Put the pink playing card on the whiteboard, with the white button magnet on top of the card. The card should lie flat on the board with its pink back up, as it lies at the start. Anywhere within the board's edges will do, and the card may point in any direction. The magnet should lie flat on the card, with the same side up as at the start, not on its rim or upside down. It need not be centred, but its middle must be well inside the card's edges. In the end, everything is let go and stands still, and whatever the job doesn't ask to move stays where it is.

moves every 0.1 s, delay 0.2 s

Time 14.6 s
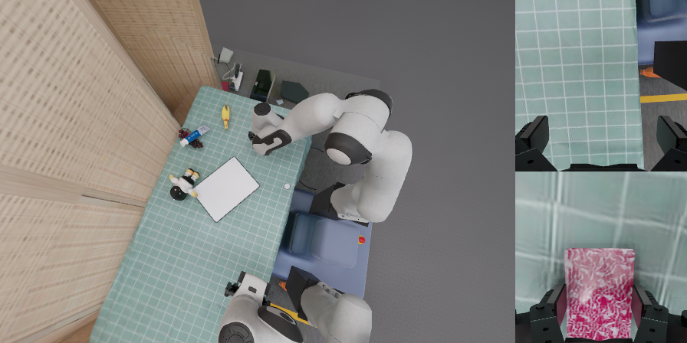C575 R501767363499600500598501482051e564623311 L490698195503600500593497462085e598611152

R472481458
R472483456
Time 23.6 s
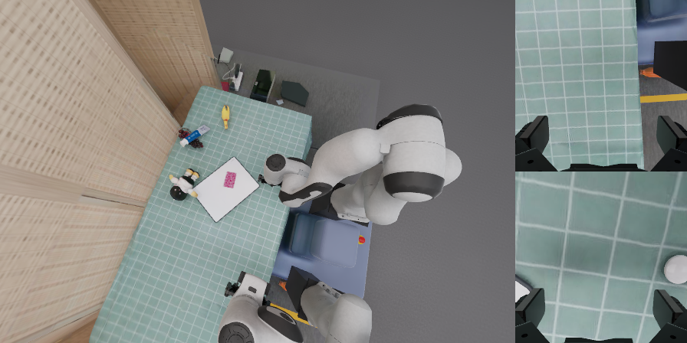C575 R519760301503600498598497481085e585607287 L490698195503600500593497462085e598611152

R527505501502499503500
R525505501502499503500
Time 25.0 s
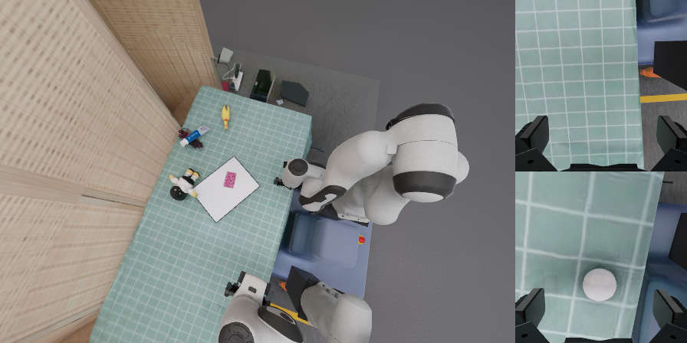C575 R536765300502600499598498482085e588606287 L490698195503600500593497462085e598611152

R493505502
R493504502
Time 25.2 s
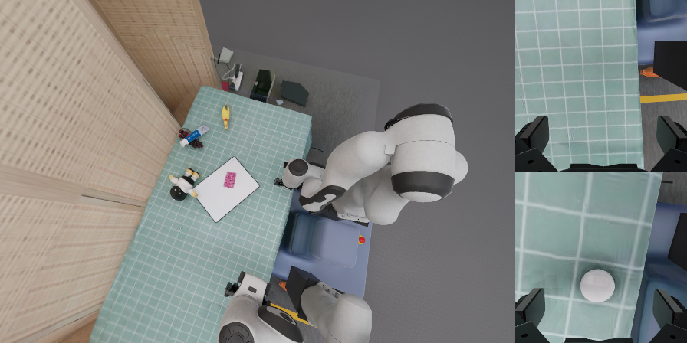C575 R536766300502600499598498482085e587606287 L490698195503600500593497462085e598611152

R495504502
R496503502
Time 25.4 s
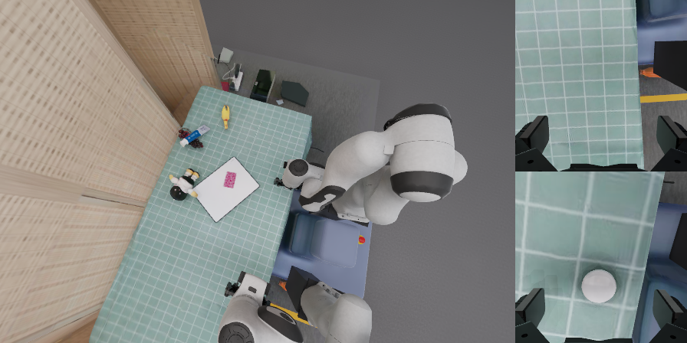C575 R536766300501600499598499482085e587606287 L490698195503600500593497462085e598611152

R496502501
R496501501
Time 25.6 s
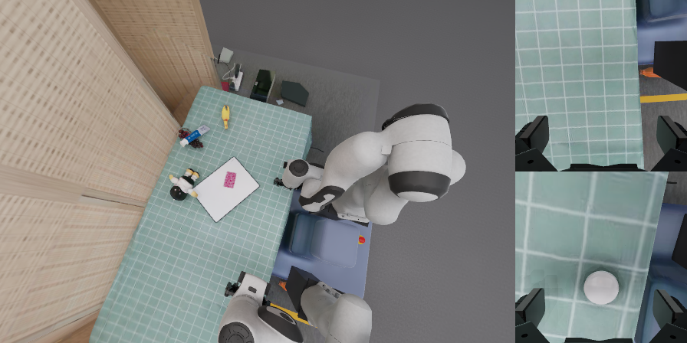C575 R536766300500600500598500482085e586606287 L490698195503600500593497462085e598611152

R496500501
R497499500
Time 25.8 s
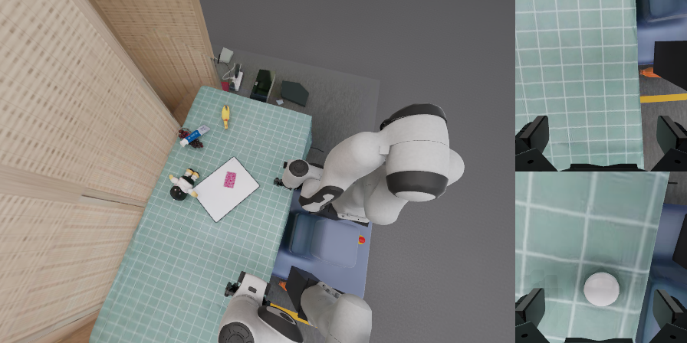C575 R535767300500600500598500482085e585607287 L490698195503600500593497462085e598611152

R499499500
hold
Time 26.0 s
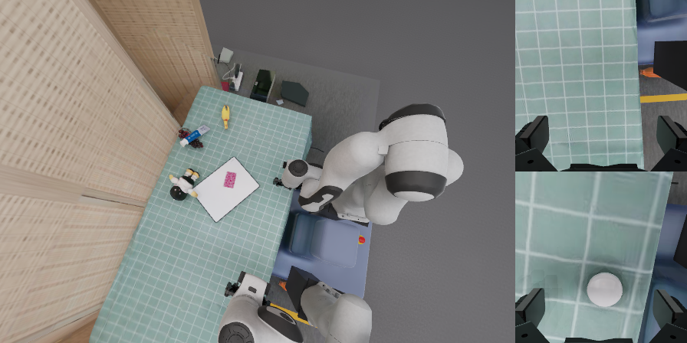C575 R535767300500600500598500482085e585607287 L490698195503600500593497462085e598611152

hold
hold
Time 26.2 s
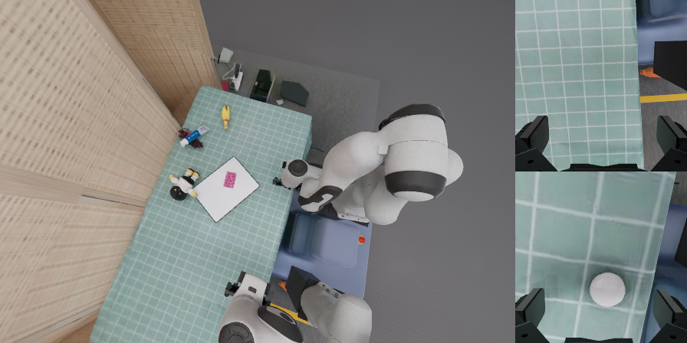C575 R534767300500600500598500482085e584607288 L490698195503600500593497462085e598611152

R504500502
R506500504
R508500505
R509500505
R508500503
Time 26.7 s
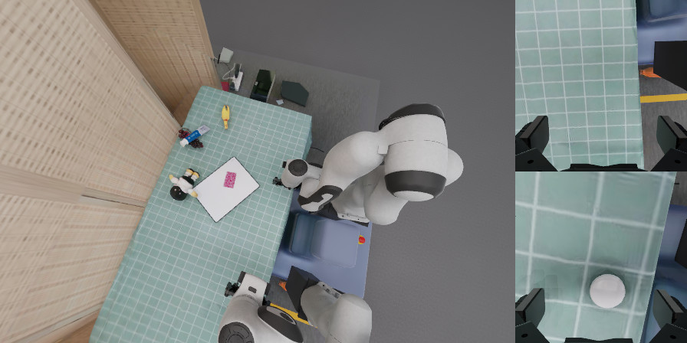C575 R535767301500600500598500482085e585607288 L490698195503600500593497462085e598611152

R507500501
R506499500
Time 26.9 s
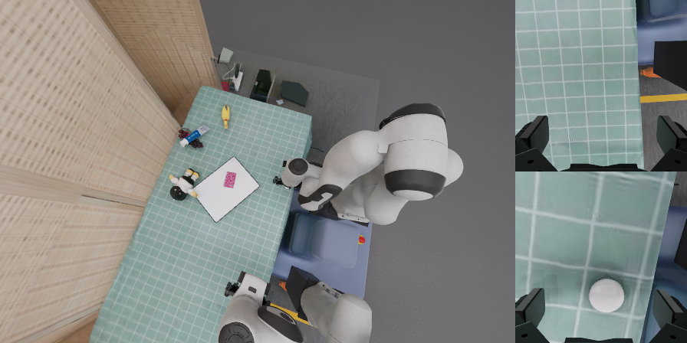C575 R535767302500600500598500482085e585607288 L490698195503600500593497462085e598611152

R506499500
R506499500
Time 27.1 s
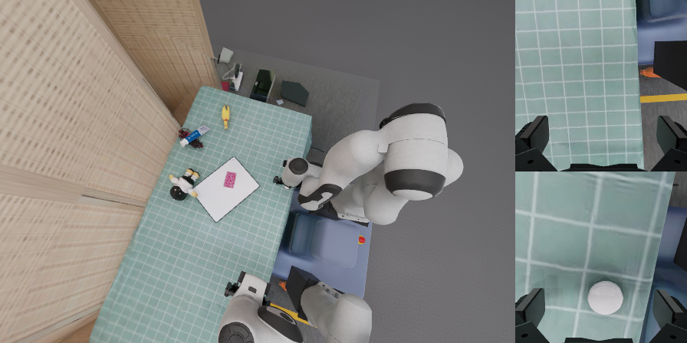C575 R535767302500600500598500482085e585607288 L490698195503600500593497462085e598611152

R505499500
R503499500
R502498500
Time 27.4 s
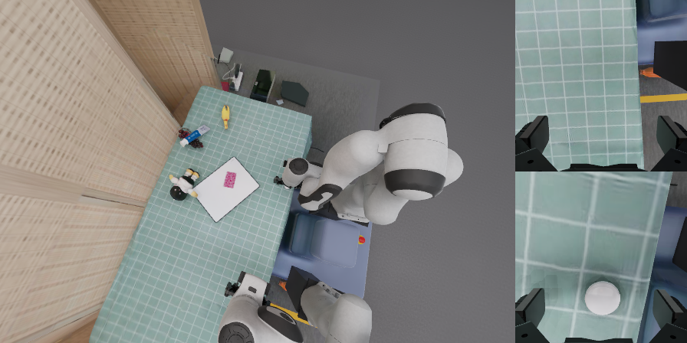C575 R536767302500600500598500482085e585607288 L490698195503600500593497462085e598611152

R500498501
R500497501
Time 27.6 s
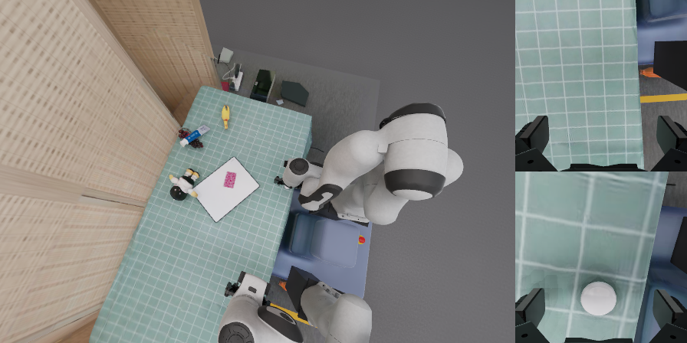C575 R537767302501600499598499482085e585607288 L490698195503600500593497462085e598611152

R499497501
R499497500
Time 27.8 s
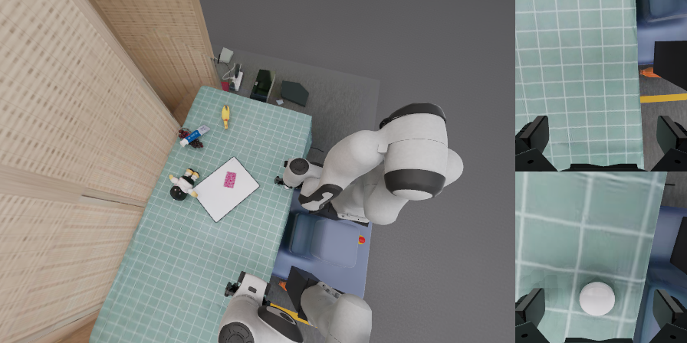C575 R537767302501600499598499482085e585607288 L490698195503600500593497462085e598611152

R499498500
hold
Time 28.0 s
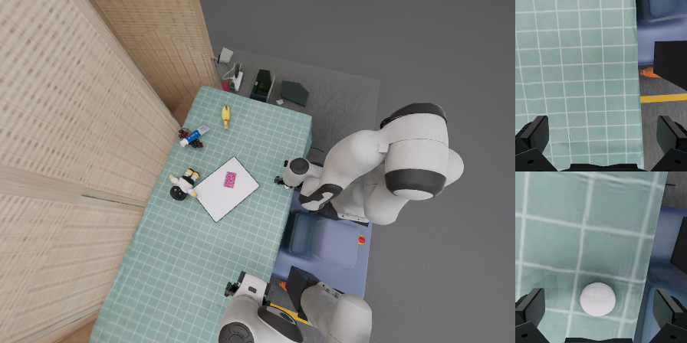C575 R537767302500600500598500482085e585607288 L490698195503600500593497462085e598611152

hold
hold
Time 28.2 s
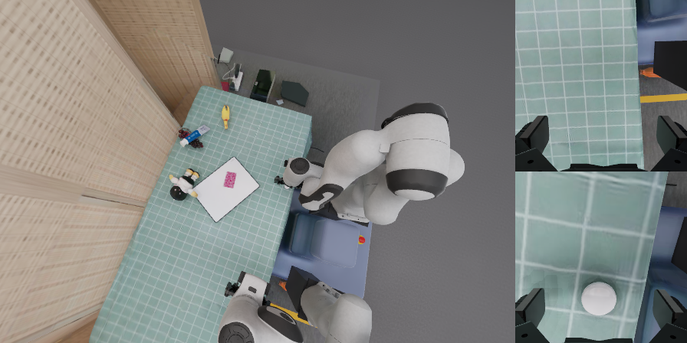C575 R537767302500600500598500482085e586606288 L490698195503600500593497462085e598611152

hold
hold
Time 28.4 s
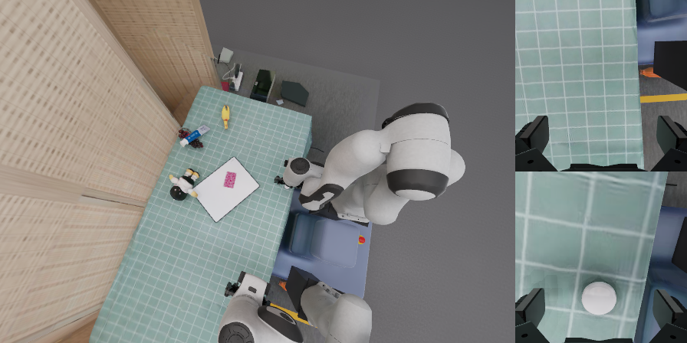C575 R537767302500600500598500482085e586606288 L490698195503600500593497462085e598611152

R500501499500500500460
R500501499500500500460
R500501499500500500460
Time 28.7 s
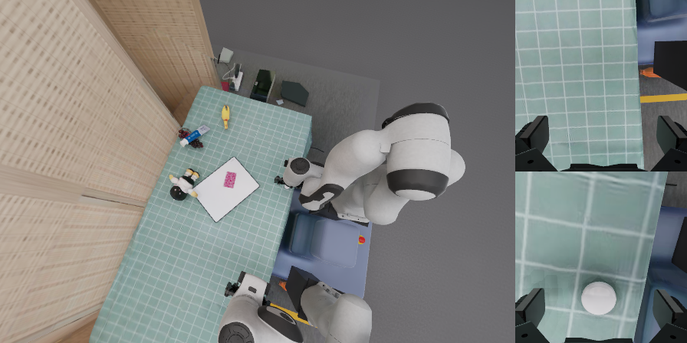C575 R537767302500600500598500482081e586606288 L490698195503600500593497462085e598611152

R500501500500500500460
R500501500500500500460
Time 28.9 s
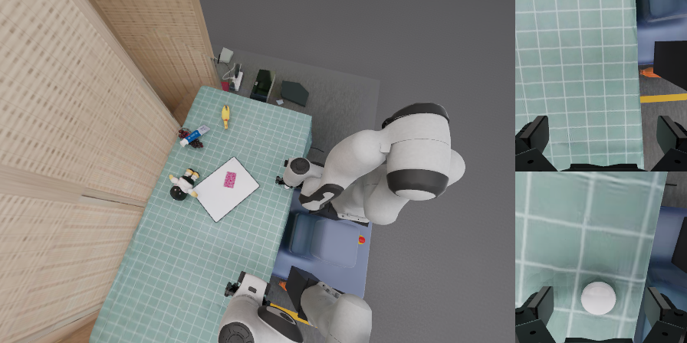C575 R537767302500600500598500482062e586606288 L490698195503600500593497462085e598611152

R500501500500500500460
R500501500500500500460
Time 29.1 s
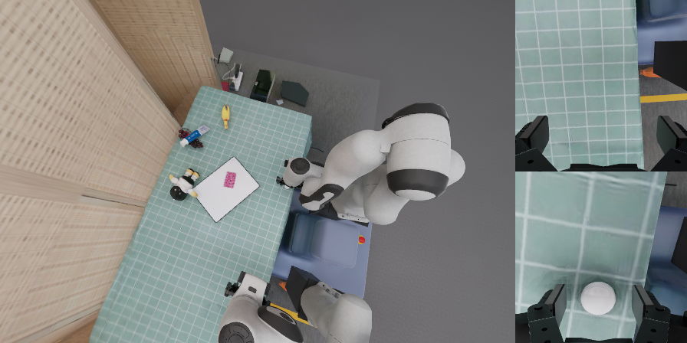C575 R537767302500600500598500482043e586606288 L490698195503600500593497462085e598611152

R500501500500500500466
R500501499500500500473
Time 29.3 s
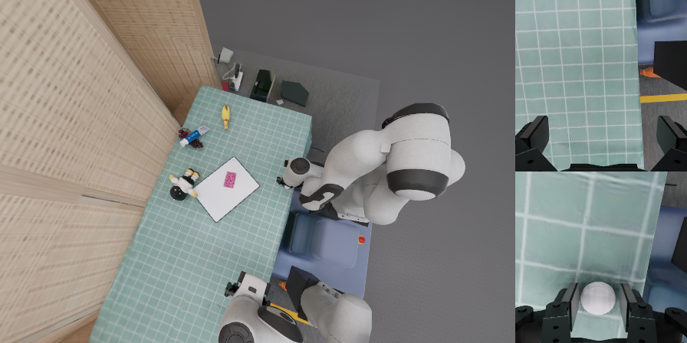C575 R537766302500600500598500482027e586606288 L490698195503600500593497462085e598611152

R500501499500500500473
R500501499500500500473
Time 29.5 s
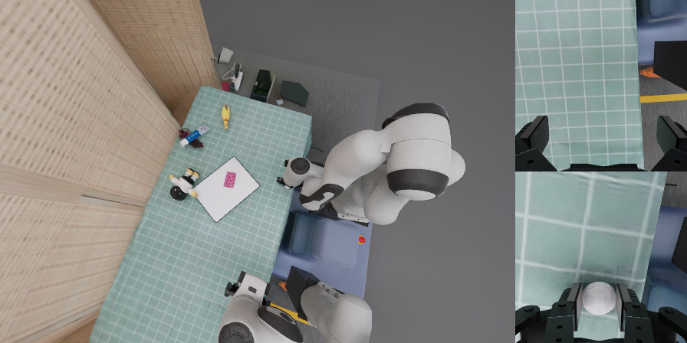C575 R537767302500600500598500482027e586606288 L490698195503600500593497462085e598611152

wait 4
R499493499
R500486499
R486483501
R472480503
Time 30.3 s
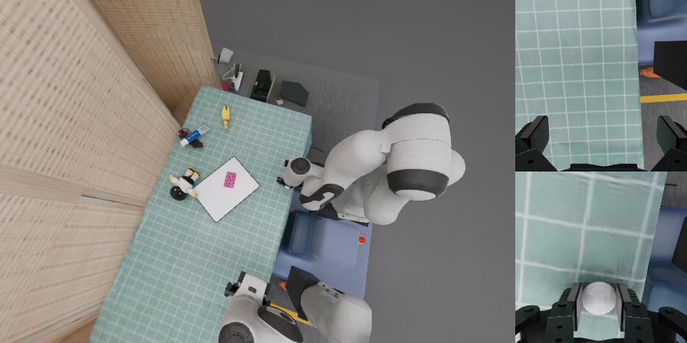C575 R537766302499600500598501482027e586606288 L490698195503600500593497462085e598611152

R459482505
R450485506
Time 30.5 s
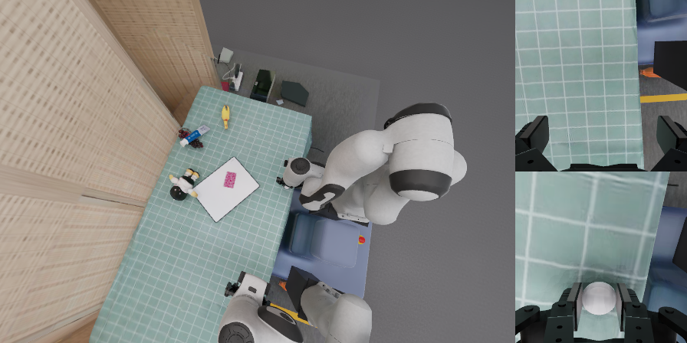C575 R535765302499600500599501483027e587606287 L490698195503600500593497462085e598611152

R447489507
R462495506501501497490
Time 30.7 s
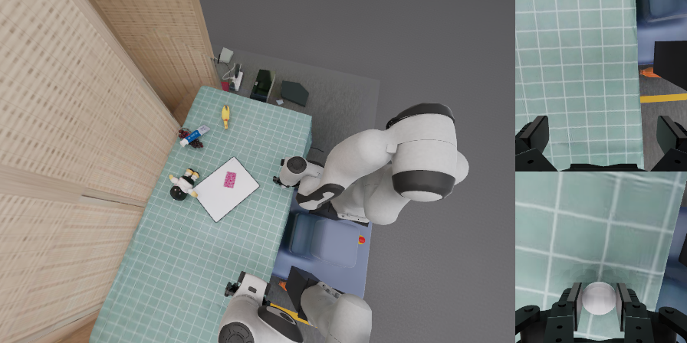C575 R528762302498600500599502483027e588606287 L490698195503600500593497462085e598611152

R462499506501502497490
R460502507501502496490
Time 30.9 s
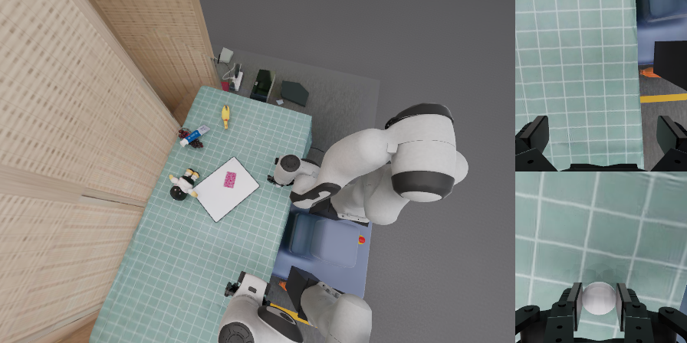C575 R521760303497600499599503483027e587606287 L490698195503600500593497462085e598611152

R453502508500502496490
R462502507500501496490
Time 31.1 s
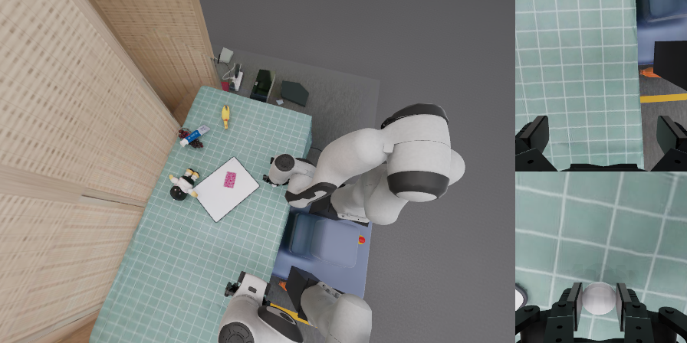C575 R517760303497600500599503483027e584607287 L490698195503600500593497462085e598611152

R460503508501501497490
R458503508501502497490
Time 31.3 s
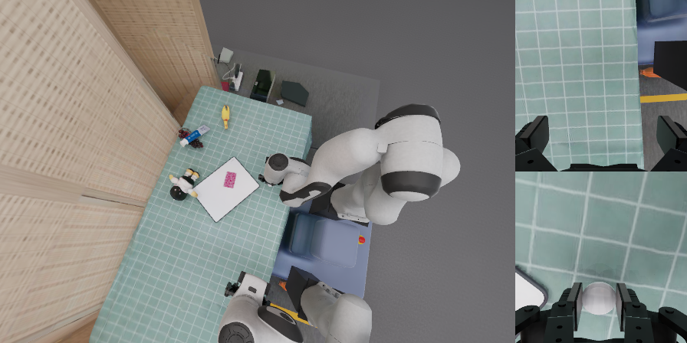C575 R510759304497600499599503483027e581608288 L490698195503600500593497462085e598611152

R452502508501502497490
R462502507501502497490
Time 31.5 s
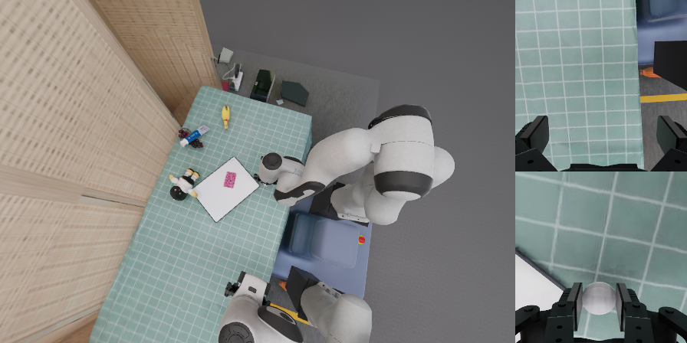C575 R506760304497600500599503484027e578609288 L490698195503600500593497462085e598611152

R459502508501502497490
R458503509501502496490
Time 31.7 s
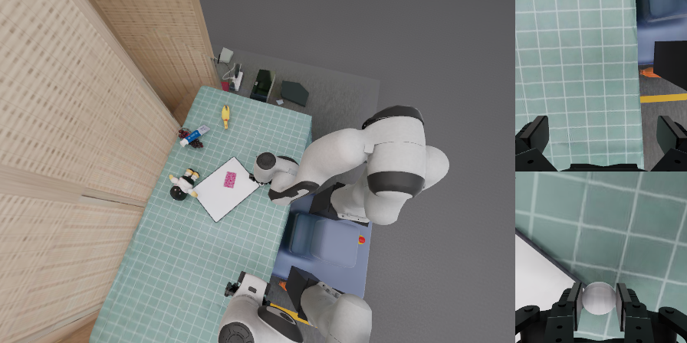C575 R499759305497600499599503484027e575611289 L490698195503600500593497462085e598611152

R452503510501502496490
R461502510501502497490
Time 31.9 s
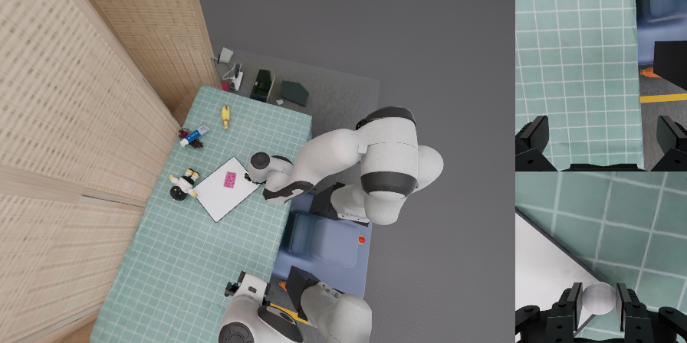C575 R495760305497600499599503484027e571612289 L490698195503600500593497462085e598611152

R459503510501502497490
R457504511501502497490
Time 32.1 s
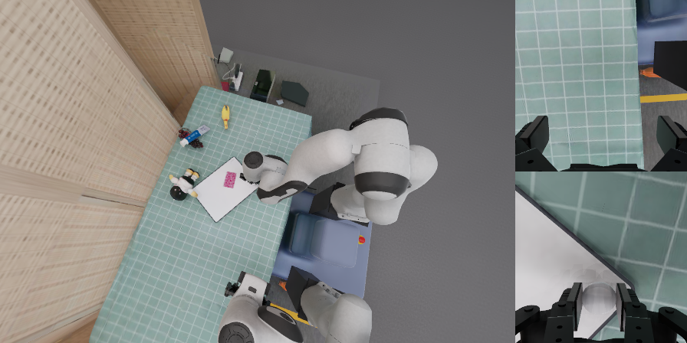C575 R488760305497600499599503484027e568614289 L490698195503600500593497462085e598611152

R452504511501502497490
R461503511501502497490
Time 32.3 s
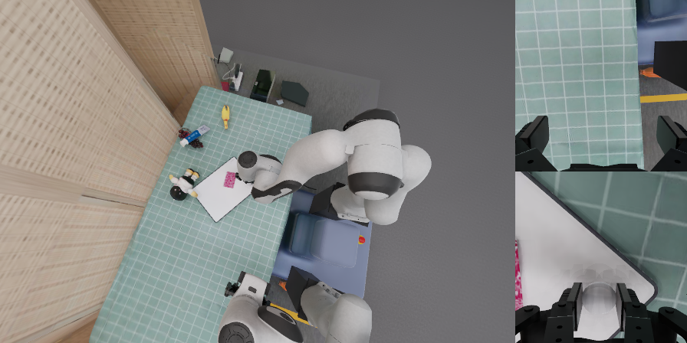C575 R483760306497600499599503484027e565616290 L490698195503600500593497462085e598611152

R463505511501502497490
R466506511501502497490
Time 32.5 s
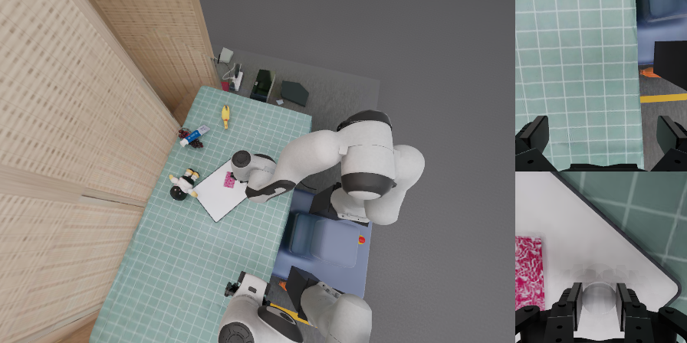C575 R477760306497600499599503484027e562619290 L490698195503600500593497462085e598611152

R467505511502503497490
R470504511502503497490
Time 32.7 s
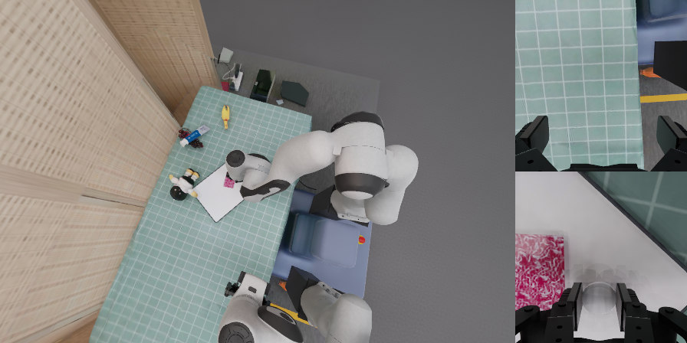C575 R473761307497600499599502484027e559621291 L490698195503600500593497462085e598611152

R474503511502503497490
R478502511502502497490
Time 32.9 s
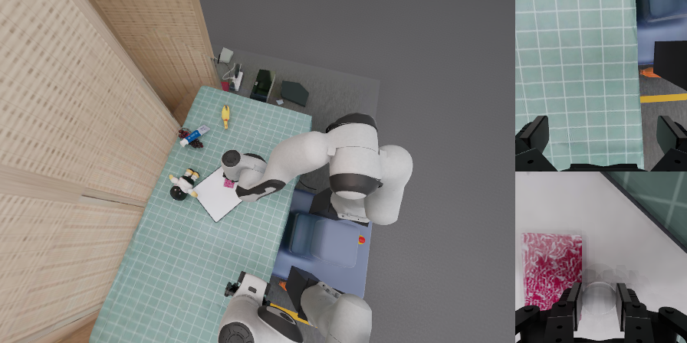C575 R469762307497600498599502484027e557623291 L490698195503600500593497462085e598611152

R482501511502502497490
R485502510502502497490
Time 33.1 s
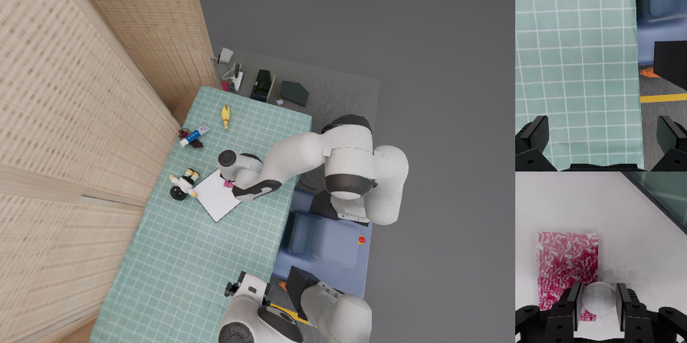C575 R466763307497600498599502484027e555625291 L490698195503600500593497462085e598611152

R487503510502502497490
R488503510502502497490
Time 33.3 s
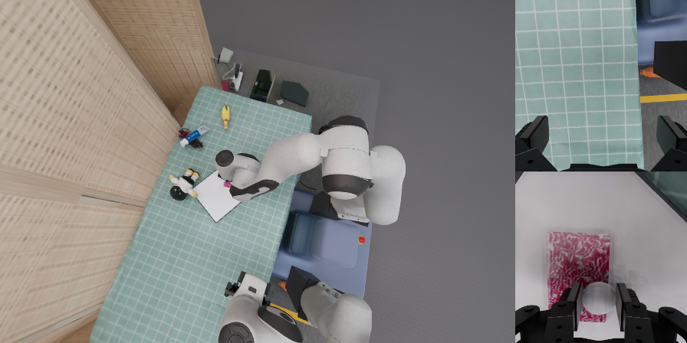C575 R464763307497600498599502484027e554626291 L490698195503600500593497462085e598611152

R489504510502502497490
R490502510502502497490
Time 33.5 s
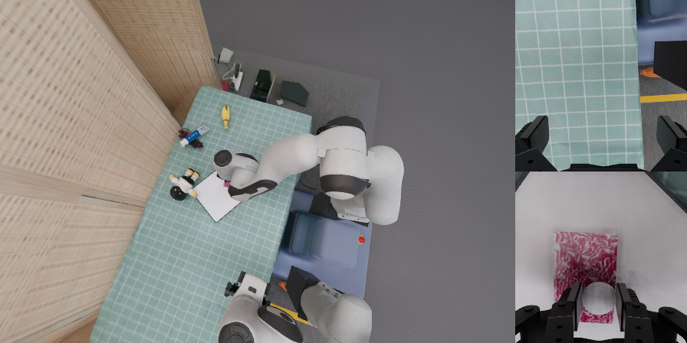C575 R463764308498600498599502484027e552627291 L490698195503600500593497462085e598611152

R493501509502502497490
R494500509502502497490
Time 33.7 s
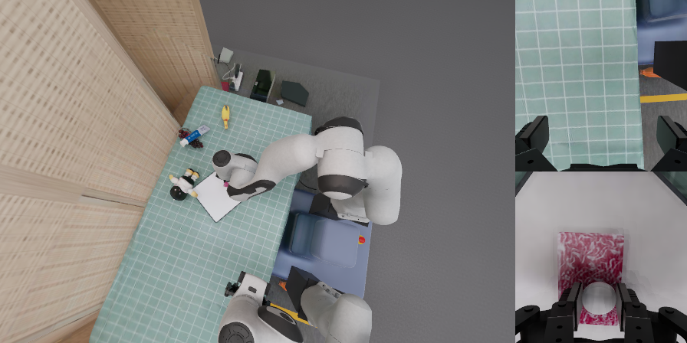C575 R462764308498600498599502484027e552628292 L490698195503600500593497462085e598611152

R496500509502502498490
R496500509502502498490
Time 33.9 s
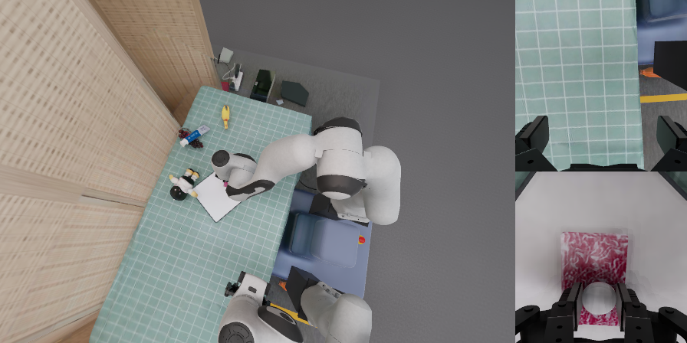C575 R461764308498600498599502484027e551628292 L490698195503600500593497462085e598611152

R497500509502502498490
R497500509502502498490
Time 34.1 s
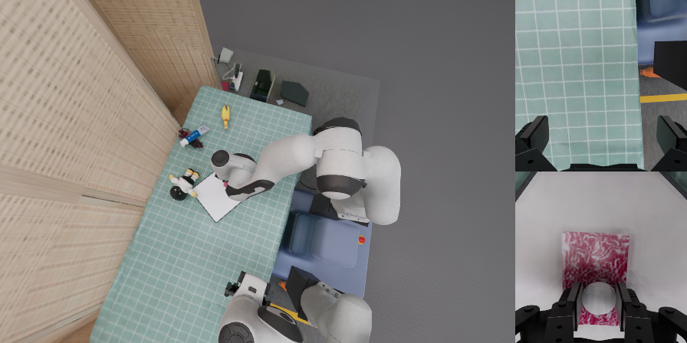C575 R461764308498600498599502484027e551628292 L490698195503600500593497462085e598611152

R498500508
R500500507
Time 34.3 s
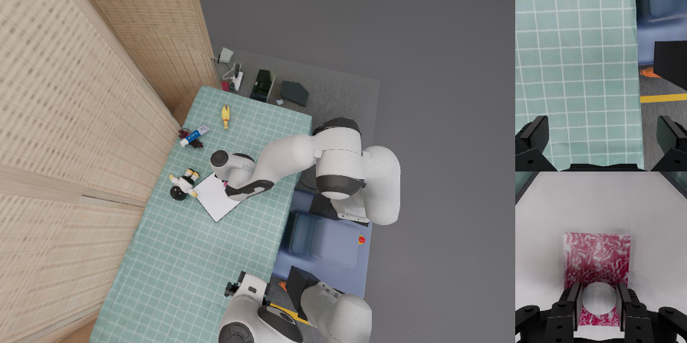C575 R460765308499600499599501483027e551629292 L490698195503600500593497462085e598611152

R501500505
R502500503
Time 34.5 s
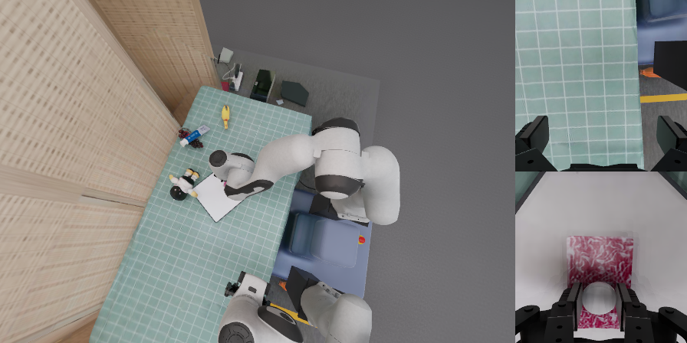C575 R460764309500600500598500482027e550629292 L490698195503600500593497462085e598611152

R502500501
hold
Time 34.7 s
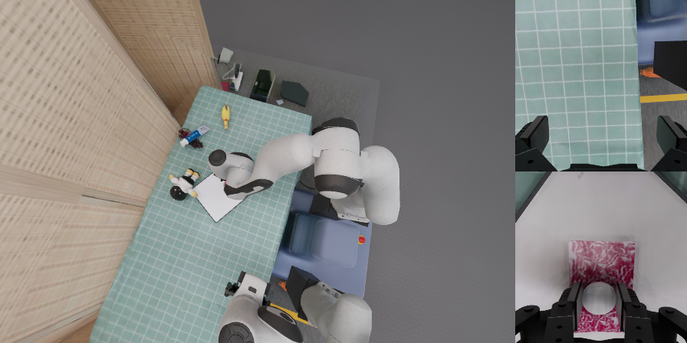C575 R460764310500600500598500482027e550629292 L490698195503600500593497462085e598611152

hold
hold
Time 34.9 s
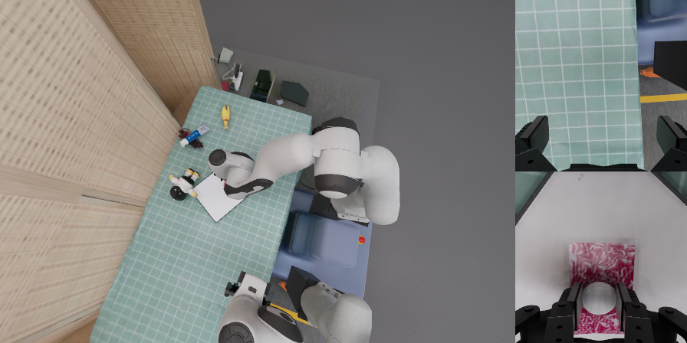C575 R460764310500600500598500482027e550629292 L490698195503600500593497462085e598611152

R502500500500500500540
R502500500500500500540
R502500500500500500540
